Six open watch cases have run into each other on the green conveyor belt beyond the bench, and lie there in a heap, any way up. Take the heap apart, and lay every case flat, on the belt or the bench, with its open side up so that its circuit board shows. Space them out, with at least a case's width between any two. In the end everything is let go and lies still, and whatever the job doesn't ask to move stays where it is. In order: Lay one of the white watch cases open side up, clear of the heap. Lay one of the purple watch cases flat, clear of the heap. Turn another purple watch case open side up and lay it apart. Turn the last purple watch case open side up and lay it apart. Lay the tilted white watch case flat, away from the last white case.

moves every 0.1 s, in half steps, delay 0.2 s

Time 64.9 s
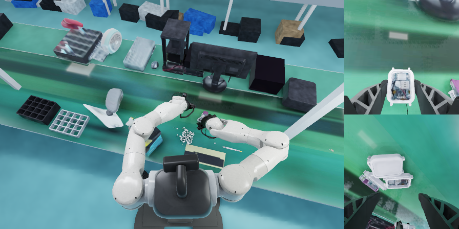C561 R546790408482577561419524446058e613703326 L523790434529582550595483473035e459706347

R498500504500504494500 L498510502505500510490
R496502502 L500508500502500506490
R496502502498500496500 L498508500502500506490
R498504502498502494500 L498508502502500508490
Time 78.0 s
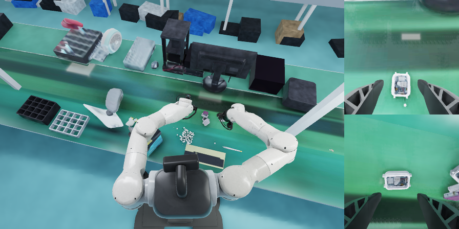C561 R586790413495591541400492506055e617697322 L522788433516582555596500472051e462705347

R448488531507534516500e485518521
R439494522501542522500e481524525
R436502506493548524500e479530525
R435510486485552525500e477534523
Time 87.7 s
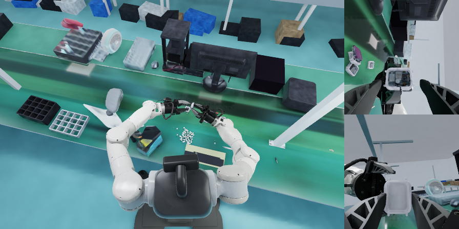C561 R527760415416465540538513591035e592742322 L524758414597513520511401508058e429716339

L522506507
L514506505500500502477
L502504504500500502477
L498502502500498502486
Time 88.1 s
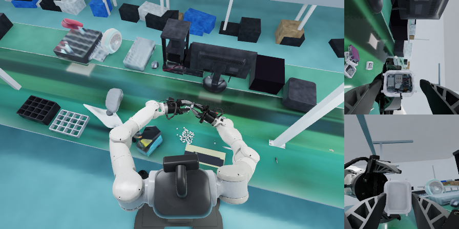C561 R527760415416465540538513591035e592742322 L529759414597513519512401508049e431716339

L498500502500498500491
R500502498500500500518 L498500502500500500491
R500502498500500500518 L498500502500500500491
R508504498500500500513 L488502505
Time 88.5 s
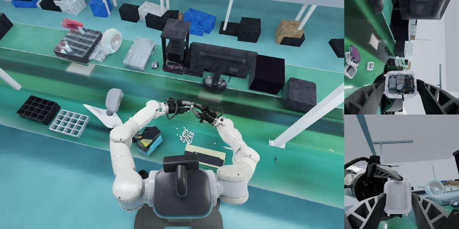C561 R527760415416465540538512592038e592742322 L528759414597514519512401508044e432717340

R518508495 L480504505
R524514501486508493500 L474510507503498510490
R524516505473514488500 L474516505505496522490
R518514495469514486500 L478512499505496526490
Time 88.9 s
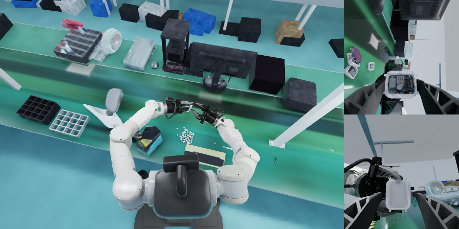C561 R530762416416468544541515590051e595741320 L525760416597516520515401507044e430715339

R512516493469514486500 L482512495505496524490
R512516495469512486500 L484516495505498524490
R512516497469512486500 L484518495505498524490
R514514499471514486500 L484518495507496524490
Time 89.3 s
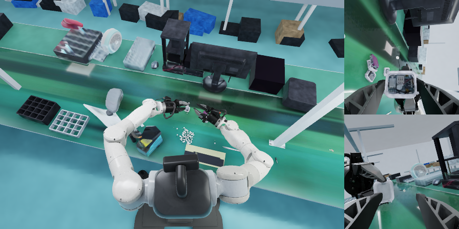C561 R534765416420489558553530579051e607735313 L520764416591533525533406504044e425711338

R514514499469514486500 L482520495507496524490
R514516501469514486500 L484518493505498524490
R514514503469514486500 L484518495505498526490
R512512503471514486500 L484520495507498526490
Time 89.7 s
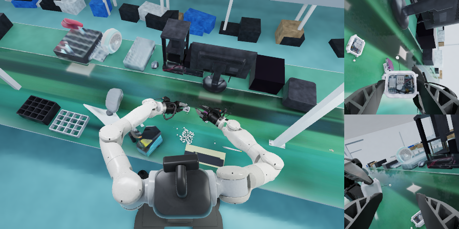C561 R538769417427511567565540564051e614728309 L516768416583547530549413501044e422706338

R512510505471514486500 L484520493507498524490
R514512505469516486500 L484522493505496524490
R516510507471516486500 L484520493505496526490
R514510507471514486500 L486520493505498526490
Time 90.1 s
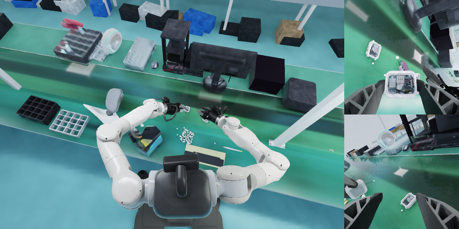C561 R542773418437535570576545546051e616723309 L512772416573559535564423499044e420703337

R515510509471516486500 L484520495505498524490
R513508509471516486500 L486522495505496524490
R508510508471514488500 L488522493507496526490
R511510511471514488500 L490522493507498526490
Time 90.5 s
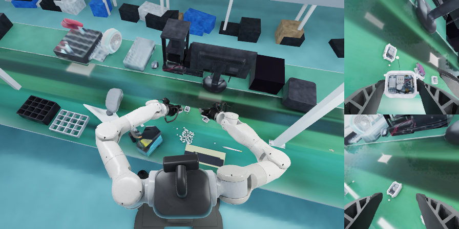C561 R546777419451557566586544526051e616722312 L508776415560570540576435499044e421700338

R515512511471516486500 L490522493505498524490
R515510513471516486500 L488522495505498524490
R513512511471516486500 L488522495505498526490
R513512511471516486500 L488522495505496526490
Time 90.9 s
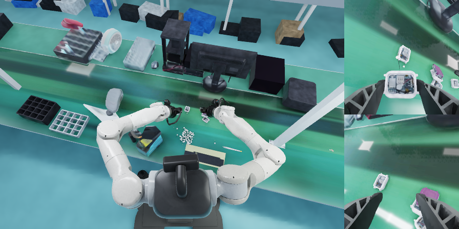C561 R549780420464575555592539507051e611723319 L505781415545577545587450498044e423698339

R511514509473514486500 L490522493505496524490
R506508508483508491500 L496514494505500514490
R506510508484508493500 L496514496503500514490
R510514505479512491500 L492516498505498516490
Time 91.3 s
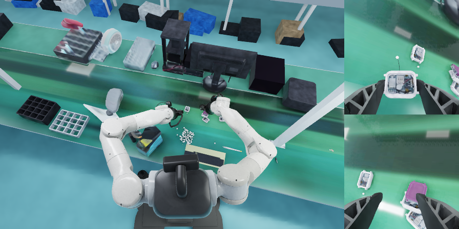C561 R551783422476587544595530492051e604724327 L503784414532581549593464498044e427697341

R506512506481510491500 L494514498505498516490
R508510506483508491500 L492514496503498516490
R508512504483510491500 L496514496503498514490
R506512504484510493500e474482532 L494514498503498514490
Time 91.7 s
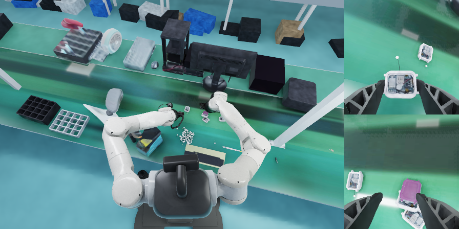C561 R553786422485593533596522482051e599723333 L502787414522583552597475499044e430697343

R504510502486508493500e476480529 L492512500503498512490
R508508504487506491500 L494512500503498510490
R502508504488506495500 L494512500503498510490
R504508502488506495500 L496512498503500510490
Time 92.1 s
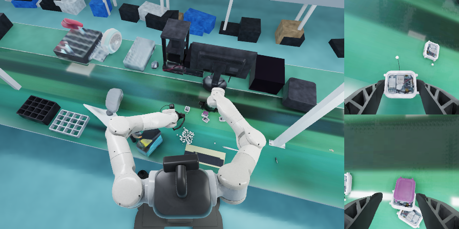C561 R554788423491597524596515474051e593721338 L501789414515583554598482501044e434697344

R504508502490506495500 L496510500503500510490
R502508502492504494500e483478519 L494510500502498508490
R502508500492504494500e483474519 L496508500502498508490
R506502502494502496500 L496508500
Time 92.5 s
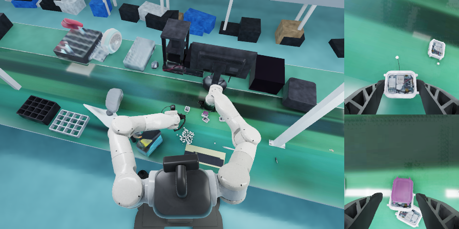C561 R554789423495599516595510470051e589720342 L500791413509583555599488501044e436697345

R504504502494504496500 L498506500500500506490
R504506500492504494500 L494508500500498508490
R498508500490504495500 L498510500502498508490
R502506500490506497500e473480518 L496510500502498508490
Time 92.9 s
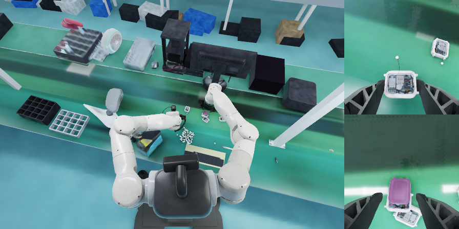C561 R555790423498599511594505467051e585716345 L500792413505583556600493502044e439698345

R502506500492506496500e475478517 L496510500500500508490
R508506504492504492500 L498508500502500508490
R502508500492504494500 L496508500502498508490
R502504500496504496500 L498508498
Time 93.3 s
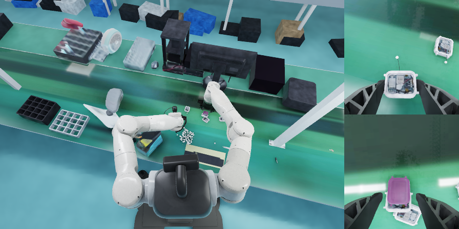C561 R555792423501600505593500464051e580714348 L499794413500582557600498502044e441698346

L498504500
hold
hold
hold
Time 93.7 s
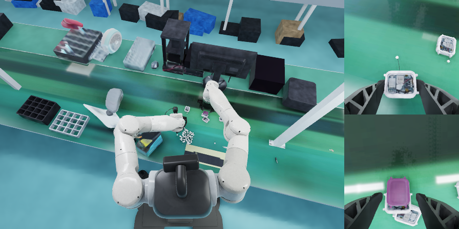C561 R555792423503600503593498462051e577714349 L499794413499582558600500503044e443699346

R500506500502498500500 L495508510
R500512502504498500500 L493512520
R502514500506498500500 L493512520
R504516500506498500500 L493514518
R502518500508496500500 L493518518
R502524500e508498498 L495520516
